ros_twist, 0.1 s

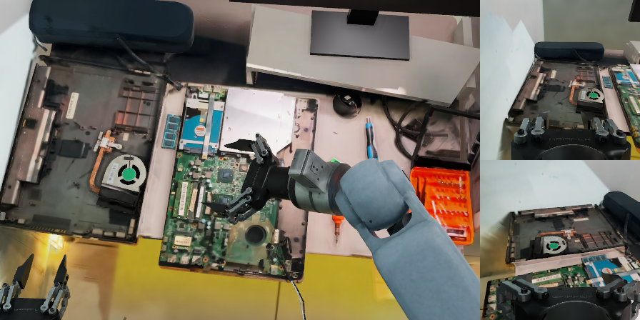R 424 20 100, 31 76 -57, 93 -37 1, 104. L 286 275 129, 86 -7 -50, -7 -100 0, 49. Camera 114 -13 1063, 33 -1 -94, -4 -100 0

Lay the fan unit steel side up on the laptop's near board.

right_twist: {linear: {x: 0.035, y: 0.107, z: -0.054}, angular: {x: -0.07, y: 0.02, z: 0.06}}
right_gripper: {position: 0.104}
left_twist: {linear: {x: 0.000, y: 0.000, z: 0.000}, angular: {x: 0.00, y: 0.00, z: 0.00}}
left_gripper: {position: 0.048}
